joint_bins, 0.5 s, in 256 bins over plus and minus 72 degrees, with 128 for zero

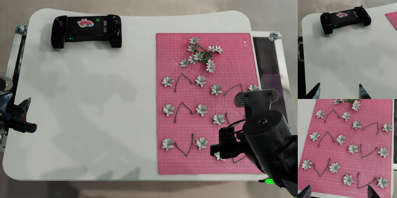R joints 36 47 42 -48 19 26, 218 -204 221, 63 8 -77, 11 -99 -1, 59. L joints 4 49 28 -13 18 12, 298 267 208, 80 -26 -54, -30 -95 0, 42. Camera 0 -4 845, 42 -2 -91, -2 -100 1

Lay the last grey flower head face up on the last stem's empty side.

128 128 128 128 128 128 163 128 128 128 128 128 128 118
